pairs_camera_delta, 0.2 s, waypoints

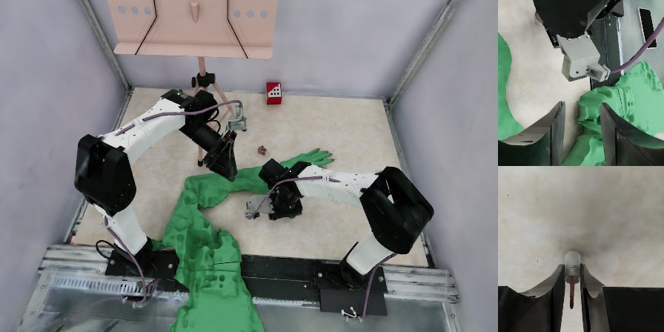R 132 154 883, -9 53 84, -20 -84 51, 15. L -44 18 756, 79 59 17, -9 39 -92, 36. Camera 860, 1 -52 -85

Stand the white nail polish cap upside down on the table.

R: position x=+0 y=+0 z=+0 rotation rx=+0.0 ry=+0.0 rz=+0.0 grip=-6 | L: grip=-1
